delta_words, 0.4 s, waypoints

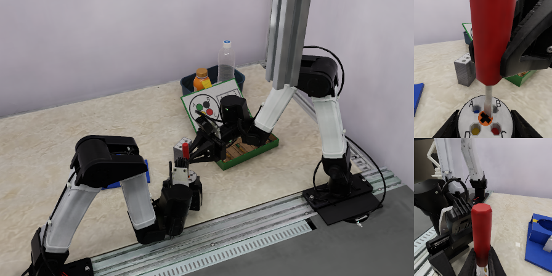R -54 778 842, -75 7 -65, -66 0 75, 15. L -62 850 833, 16 14 98, 99 -2 -16, 56. Camera 909, 0 64 77, 100 1 0

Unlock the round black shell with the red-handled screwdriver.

R left 2 up 21 cw 2 tipleft 2 close 15 L left 4 down 1 away 1 ccw 1 close 40
